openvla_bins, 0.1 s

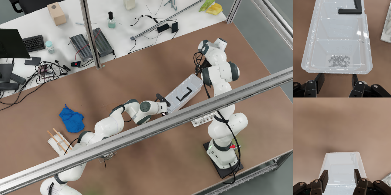R 388 -139 2719, -40 74 54, 69 63 -36, 55. L 120 92 2591, 38 10 92, 70 61 -36, 55. Camera 2366, 0 -50 -86

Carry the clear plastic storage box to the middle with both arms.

128 125 123 128 128 128 157 128 125 123 128 128 128 156
